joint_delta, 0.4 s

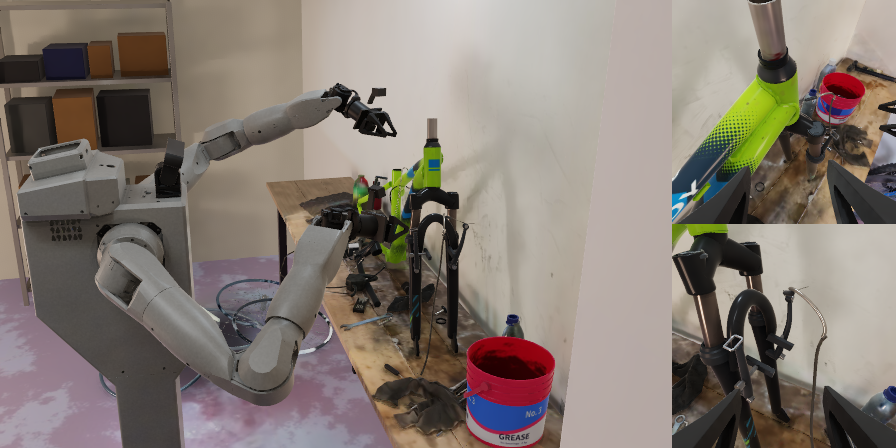R joints -60 -46 45 115 -82 -44 -36, 676 -90 399, 89 39 -25, 43 -89 12, 54. L joints 116 57 -91 -80 93 46 30, 725 232 575, 57 -72 -39, -75 -65 10, 50. Torso joints -240. Base. Camera 206 -1832 1067, 16 93 -34, 98 -17 0

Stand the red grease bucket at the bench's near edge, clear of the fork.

R476429519497430494549501 L507551507435522513440501 B500500500
